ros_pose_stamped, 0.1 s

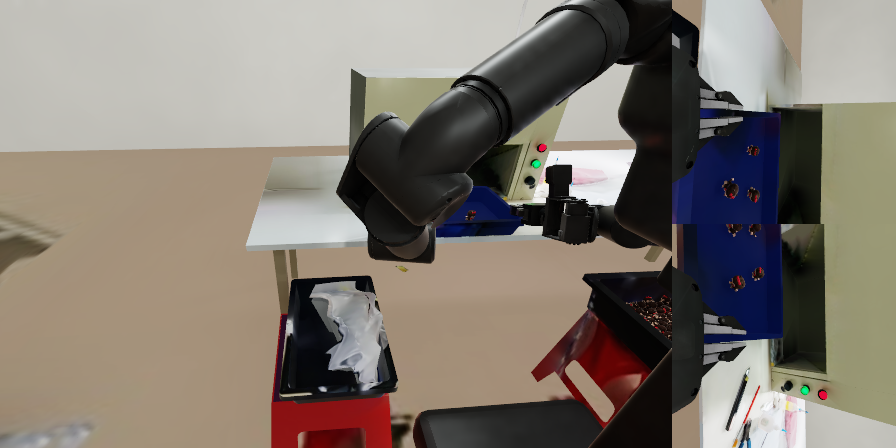R 342 -2 80, 94 -2 -35, -2 -100 0, 13. L 340 376 77, 94 3 -34, 4 -100 0, 13. Camera -414 577 495, 86 -6 -51, -7 -100 0
right_pose: {position: {x: 0.3420, y: -0.0024, z: 0.0798}, orientation: {x: 0.821, y: -0.008, z: 0.570, w: 0.008}}
right_gripper: {position: 0.0130}
left_pose: {position: {x: 0.3403, y: 0.3759, z: 0.0774}, orientation: {x: -0.819, y: -0.016, z: -0.573, w: 0.009}}
left_gripper: {position: 0.0133}

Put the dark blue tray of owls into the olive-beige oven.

right_pose: {position: {x: 0.3502, y: -0.0040, z: 0.0791}, orientation: {x: 0.822, y: -0.009, z: 0.569, w: 0.008}}
right_gripper: {position: 0.0000}
left_pose: {position: {x: 0.3486, y: 0.3751, z: 0.0768}, orientation: {x: -0.819, y: -0.017, z: -0.573, w: 0.009}}
left_gripper: {position: 0.0000}
